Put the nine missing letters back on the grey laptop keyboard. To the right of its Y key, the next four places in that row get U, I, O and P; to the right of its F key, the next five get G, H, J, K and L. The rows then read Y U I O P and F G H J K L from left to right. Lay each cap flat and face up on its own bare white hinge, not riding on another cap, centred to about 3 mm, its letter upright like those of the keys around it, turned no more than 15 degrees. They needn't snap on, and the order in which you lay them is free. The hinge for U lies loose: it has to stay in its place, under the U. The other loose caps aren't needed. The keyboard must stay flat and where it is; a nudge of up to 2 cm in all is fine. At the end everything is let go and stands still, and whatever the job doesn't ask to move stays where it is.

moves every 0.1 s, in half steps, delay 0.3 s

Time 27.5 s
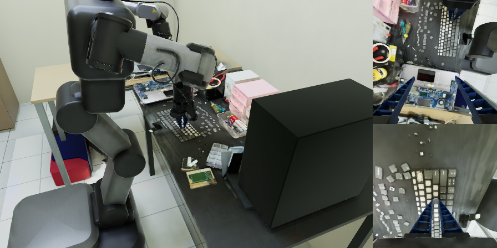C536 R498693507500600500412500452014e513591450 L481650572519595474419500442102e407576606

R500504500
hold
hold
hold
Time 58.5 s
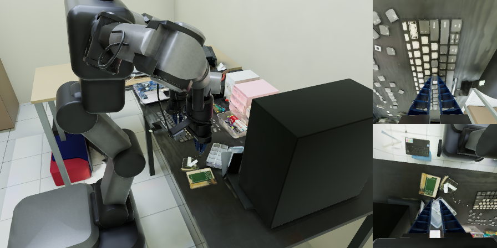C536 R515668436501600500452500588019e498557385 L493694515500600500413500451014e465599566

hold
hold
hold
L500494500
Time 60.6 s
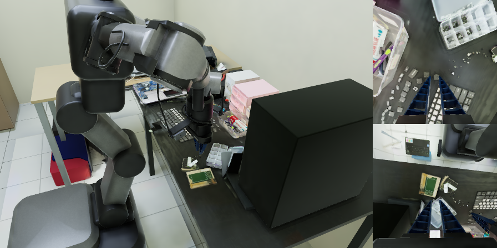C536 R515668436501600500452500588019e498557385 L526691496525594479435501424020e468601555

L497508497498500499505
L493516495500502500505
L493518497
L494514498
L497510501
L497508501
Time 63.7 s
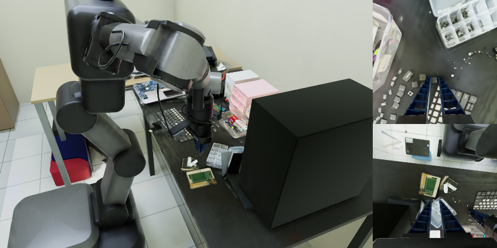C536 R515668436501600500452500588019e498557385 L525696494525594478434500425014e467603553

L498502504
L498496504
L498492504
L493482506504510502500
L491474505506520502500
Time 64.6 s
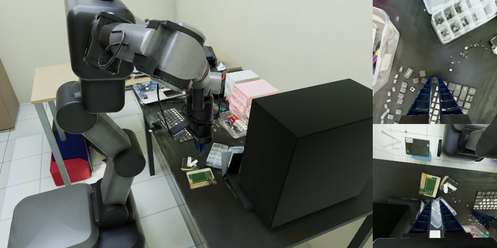C536 R515668436501600500452500588019e498557385 L521693496519596478420502440014e468600555

L457490525507584505500
L456490523501586507500
L456494527499584508500
L457494525497584507500
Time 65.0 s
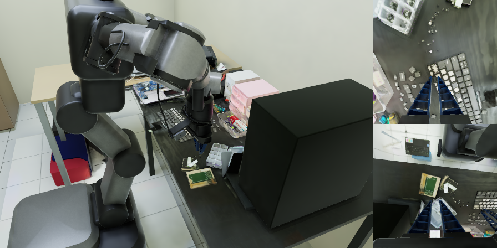C536 R515668436501600500452500588019e498557385 L511690502501598480400501501014e470596558

L457498525492582510500e494508504
L460502524487580510500e495510502
L464506513485562509500
L472508510489548506500
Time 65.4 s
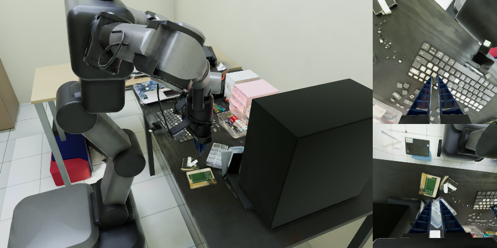C536 R515668436501600500452500588019e498557385 L501690508482597483422496562014e470595559

L482508506492528503500
L491506501497512503500
L496502498
hold
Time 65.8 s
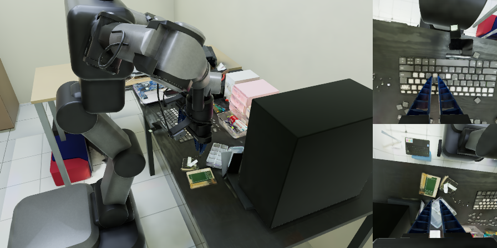C536 R515668436501600500452500588019e498557385 L495692511472595484450500586014e470596559

hold
L502498496
L502498496
hold
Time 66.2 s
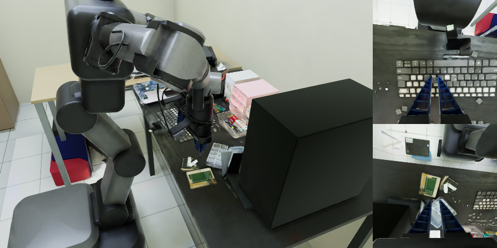C536 R515668436501600500452500588019e498557385 L495692511471594484452499588014e470597558

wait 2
L502504496
L500508494
L500510496
L498512499
L499508502
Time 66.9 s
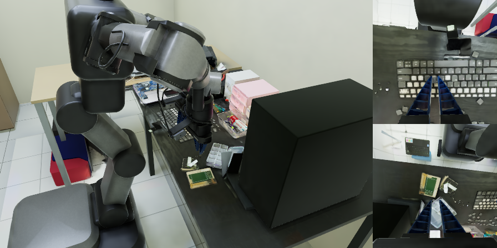C536 R515668436501600500452500588019e498557385 L495693510470594484452500588014e470597558

L499506502e506490500
L502504501e506488500
L505500504
hold
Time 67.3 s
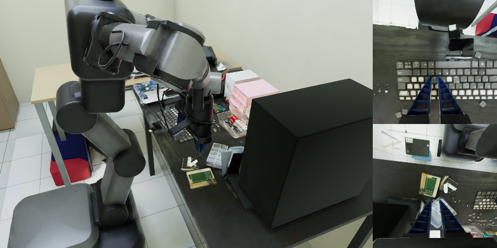C536 R515668436501600500452500588019e498557385 L494694510470594483451500587014e470597557

hold
hold
hold
L500500500500500500507
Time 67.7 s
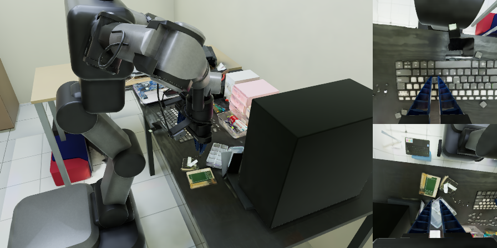C536 R515668436501600500452500588019e498557385 L495694510470594484452500588014e470596557

L500500500500500500507
hold
hold
hold
hold
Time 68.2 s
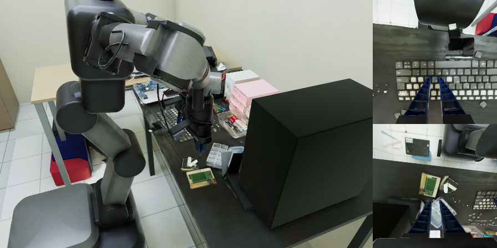C536 R515668436501600500452500588019e498557385 L495694510470594484452500588020e471596557

L500496500
L500490500
L507482509502500496500
L514476519502502494500
L544476551507506483500
L570480577512510472500
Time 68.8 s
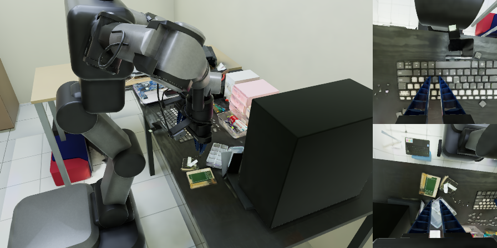C536 R515668436501600500452500588019e498557385 L495692510471594484452500588020e471594558

L579492592513512469500
L575500590514514471500
L558510574514510478500
L546514556510506480500
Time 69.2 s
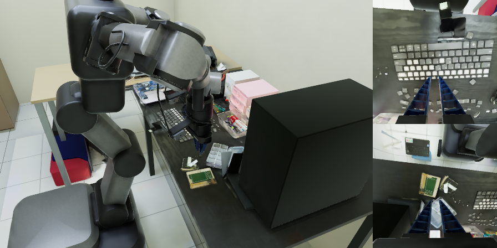C536 R515668436501600500452500588019e498557385 L507689523487599492458502591020e471590564

L525514532506504490500
L508512518
L500508504
L499506502
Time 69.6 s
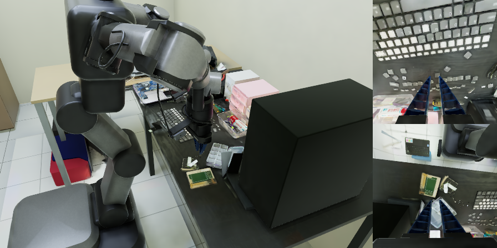C536 R515668436501600500452500588019e498557385 L517691535500600500463500593020e470588567

hold
hold
hold
hold
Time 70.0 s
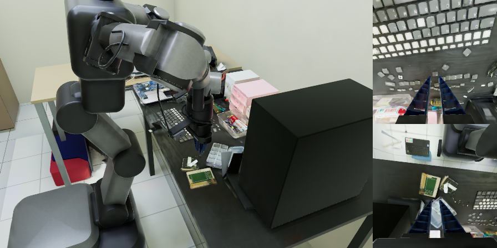C536 R515668436501600500452500588019e498557385 L517692536500600500463500593020e470589567

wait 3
L499508502500498500505
L501518503500496500505
L501520503
L500516500
L500510500
L500506500
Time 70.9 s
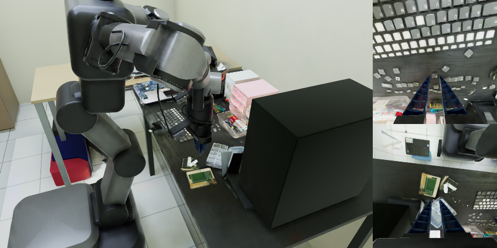C536 R515668436501600500452500588019e498557385 L517695536500600500462500592025e469590566

hold
L498502499
hold
hold
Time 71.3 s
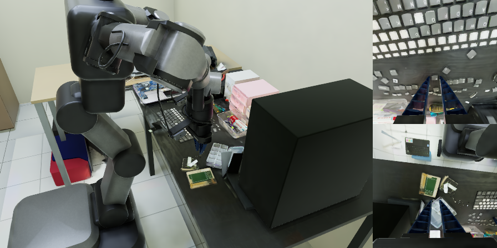C536 R515668436501600500452500588019e498557385 L518696536500600500462500592025e469591565

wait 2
L500502500500500500487
L500504500500500500487
L498502499500500500492
hold
L496500498
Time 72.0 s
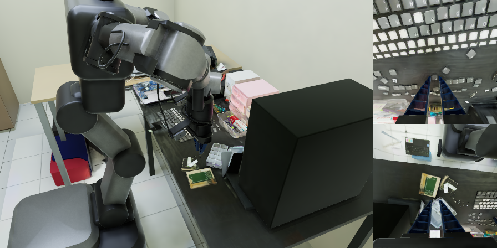C536 R515668436501600500452500588019e498557385 L518696537500600500462500592014e469591565

hold
L498494499
L498488499
L497478492
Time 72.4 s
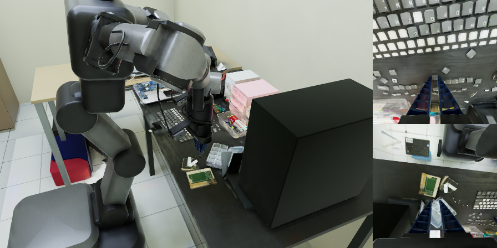C536 R515668436501600500452500588019e498557385 L518696536500600500462500592014e469591566

L496470483
L482470445498494499500
L467472413499490497500
L457482395500492500500
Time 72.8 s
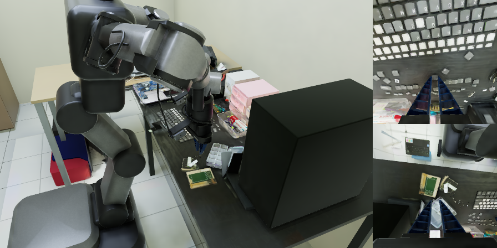C536 R515668436501600500452500588019e498557385 L516693534499600500462500592014e470590565

L458492398500492500500
L468504417e506522459
L473512435500498500500e503526462
L484512465
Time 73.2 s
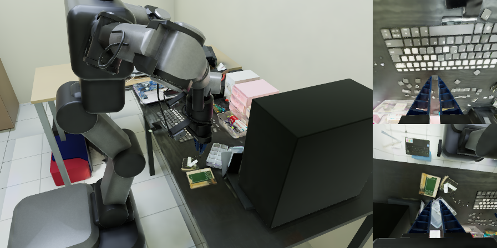C536 R515668436501600500452500588019e498557385 L508690515500600500453500588014e472590561

L495508487
L501504503
hold
hold
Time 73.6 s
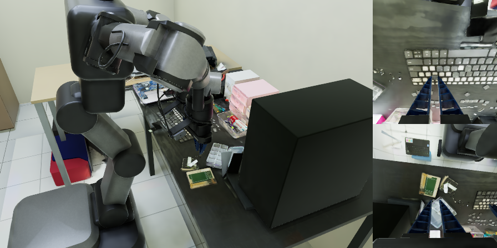C536 R515668436501600500452500588019e498557385 L504692507500600500452500588014e473593555

hold
L503504499
L503510499
L500512500
L500510500
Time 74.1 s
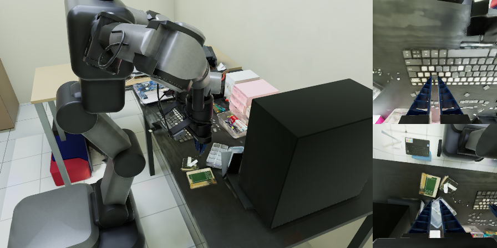C536 R515668436501600500452500588019e498557385 L504693507500600500452500588014e472594555

L500506500
hold
hold
hold
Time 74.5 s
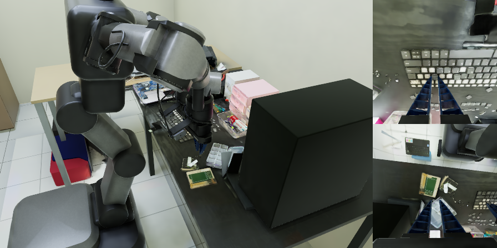C536 R515668436501600500452500588019e498557385 L504695507500600500452500588014e472594554

hold
hold
L500500500500498500507
L500500500500498500507
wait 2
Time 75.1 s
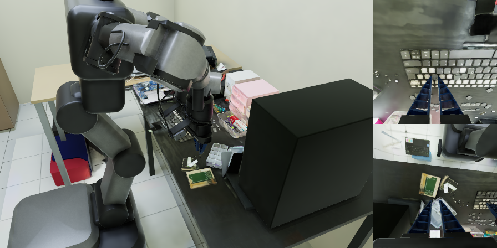C536 R515668436501600500452500588019e498557385 L504695507500600500452500587016e472595554

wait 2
L500496500
L500490500
L504480512500492500500
L507472525500484500500
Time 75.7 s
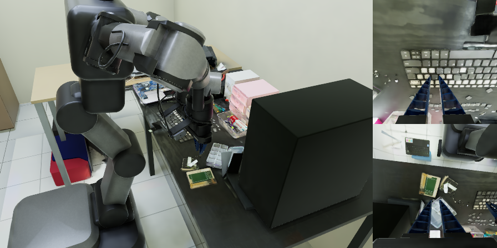C536 R515668436501600500452500588019e498557385 L504695507500600500451500587020e472594555

L514474564501454498500
L519476599501428498500
L520490619500422500500
L516498611499422502500
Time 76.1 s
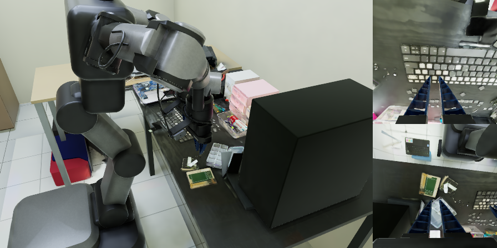C536 R515668436501600500452500588019e498557385 L505690512500600500437501577020e471592560

L512508592499436502500
L513512573500450500500
L505514539500470500500
L501510518500488500500
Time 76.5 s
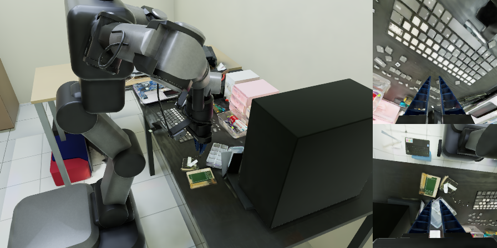C536 R515668436501600500452500588019e498557385 L509689535500600500406500533020e466591571

L501504503
hold
hold
hold
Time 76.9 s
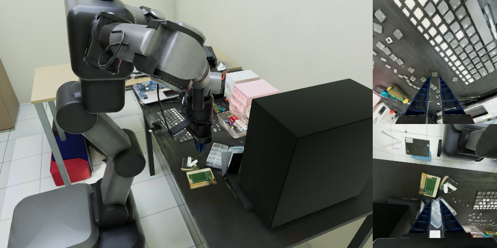C536 R515668436501600500452500588019e498557385 L510692541500600501402500520020e464592574

hold
L500510500498500499505
L497520501498500499505
L495520502
L497516501
L499510502
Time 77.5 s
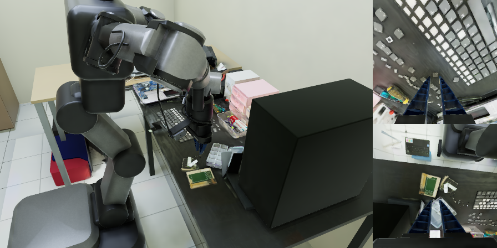C536 R515668436501600500452500588019e498557385 L510693541501600499402501520024e464593573

L499508502
L499506502
L497504501
hold
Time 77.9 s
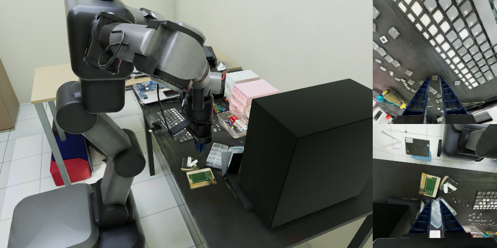C536 R515668436501600500452500588019e498557385 L510695541500600499402501520025e464594573

hold
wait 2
L499502502502500501488
L499502502502500501488
L500502500500500500492
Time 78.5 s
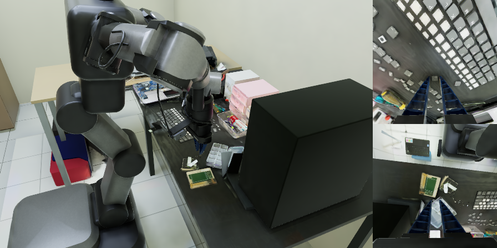C536 R515668436501600500452500588019e498557385 L510696541500600500402501520025e464594572

hold
hold
hold
L502496501
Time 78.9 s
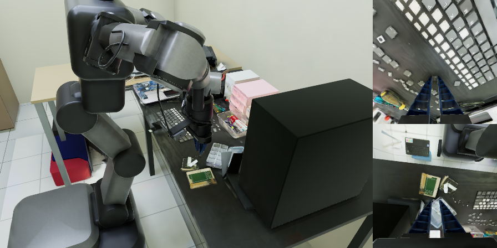C536 R515668436501600500452500588019e498557385 L509696541500600500402500520014e464594572

L502490501
L500484496500510500500
L499478491500520500500
L496478479500548500500
L495480472500572500500
L491484464500578500500
L492486462501580498500
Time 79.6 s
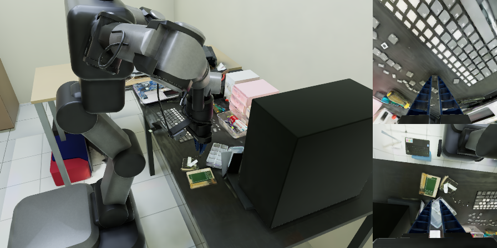C536 R515668436501600500452500588019e498557385 L509693539500600500408500539014e465592573

L493490460500582500500
L494492463500582500500e506502490
L492494462500580500500e504506491
L488496460498580499500
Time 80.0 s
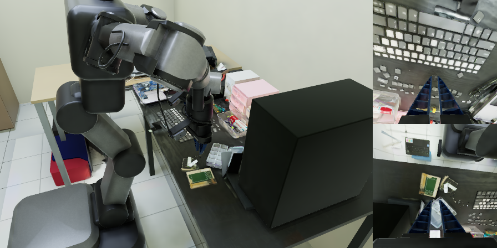C536 R515668436501600500452500588019e498557385 L507690531500600500447500585014e466590572

L490498461500582500500
L493498465501580498500
L493498460500580500500
L491500464500580500500
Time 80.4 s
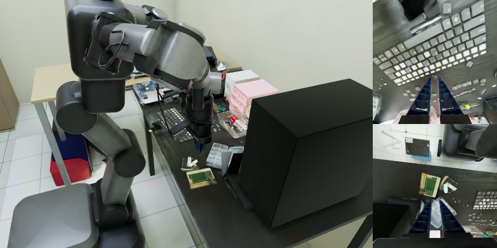C536 R515668436501600500452500588019e498557385 L505690523500600500506500600014e468590569

L494502463500580500500e506506481
L492504466500578500500e506510481
L493508469500560500500
L496510479500546500500
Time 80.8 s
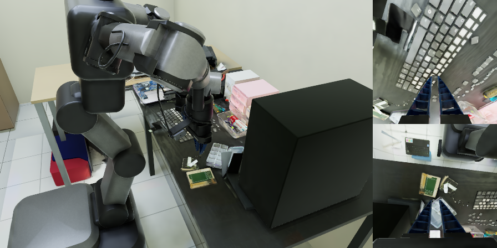C536 R515668436501600500452500588019e498557385 L503690516500600500563500577014e470589565

L499506487500528500500
L500506496500512500500
hold
hold
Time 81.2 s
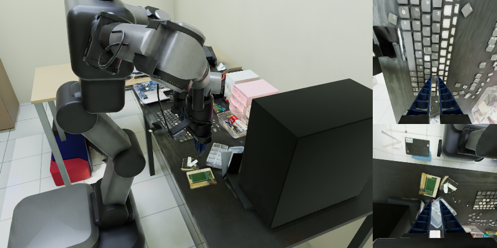C536 R515668436501600500452500588019e498557385 L501692511499600500586501550014e471590562

hold
hold
L501502498
L502506496
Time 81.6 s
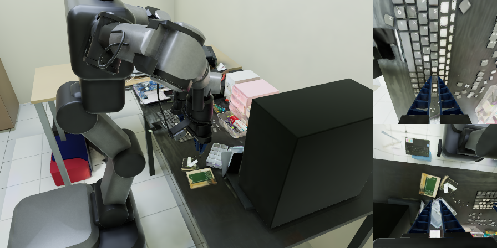C536 R515668436501600500452500588019e498557385 L501692510500600500587501549014e472590562

L501510498
L498512499
L498508499
L500504500
hold
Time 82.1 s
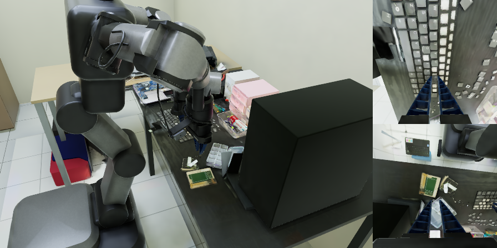C536 R515668436501600500452500588019e498557385 L502694510499600500587501549014e472591561

hold
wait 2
L500502500500500500507
L500500500500500500507
hold
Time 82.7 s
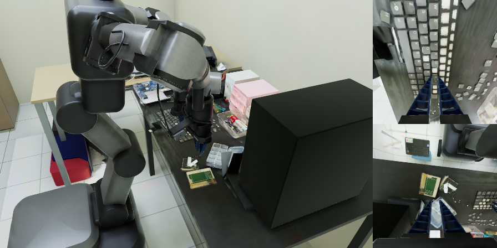C536 R515668436501600500452500588019e498557385 L502694510499600500587501549014e471591561

hold
hold
hold
L500496500
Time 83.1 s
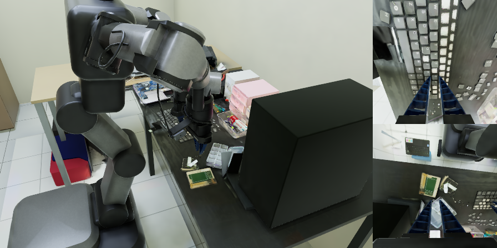C536 R515668436501600500452500588019e498557385 L502694510499600500587501549020e471591561

L500490500
L501480513501492498500
L501472524501484498500
L496476572500458500500
L492478612500434500500
L487492634502426501500
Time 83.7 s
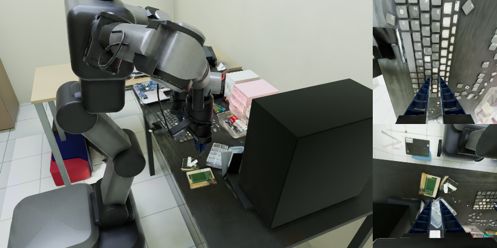C536 R515668436501600500452500588019e498557385 L501691512500600500585500553020e470589566

L484500626500428500500e433504583
L487510603500440500500e440512561
L488516582499454502500
L496514542498474499500
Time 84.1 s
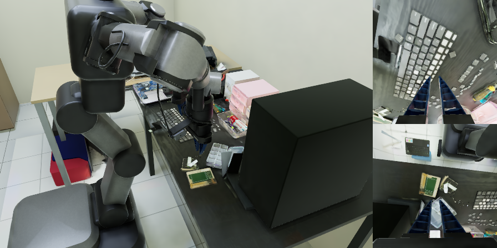C536 R515668436501600500452500588019e498557385 L499689537500600500547500588020e462587579

L498510521500488500500
L499504502
hold
hold
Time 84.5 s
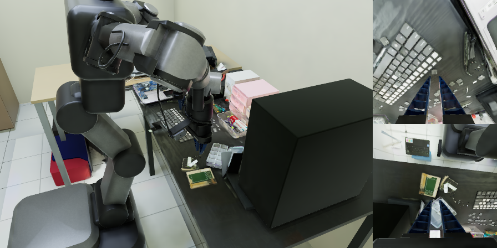C536 R515668436501600500452500588019e498557385 L498691548500600500527500596020e455588587

hold
L501510498
L502520496
L500520496
L498516499
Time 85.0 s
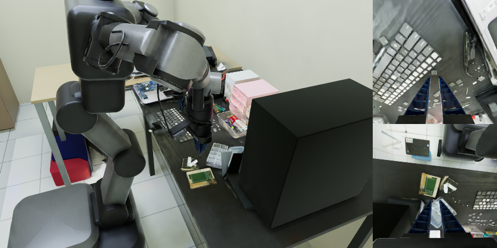C536 R515668436501600500452500588019e498557385 L498692548500600500526500596020e455589586

L499510502
L499508502
L500504500
L499504502
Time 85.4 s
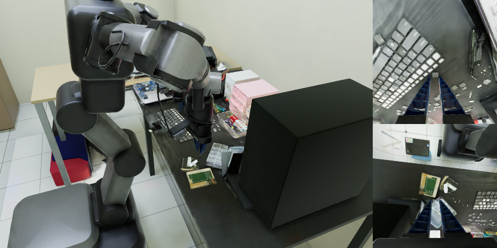C536 R515668436501600500452500588019e498557385 L498695547500600500526500596020e455591585

hold
hold
hold
hold
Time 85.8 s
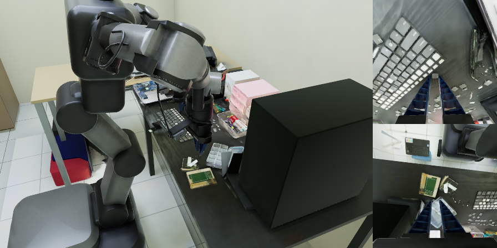C536 R515668436501600500452500588019e498557385 L498696547500600500526500596020e455591585

L499502502500500500492
L499502502500500500492
L498502499500500500495
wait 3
L498496499
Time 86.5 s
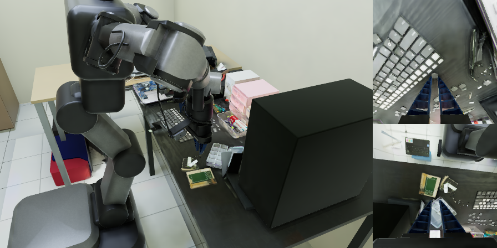C536 R515668436501600500452500588019e498557385 L498696548500600500526500597014e455591585

L498490499
L499480491500494500500
L505472483500486500500
L510470439501460498500
L512470403501436498500
L513480380498434499500
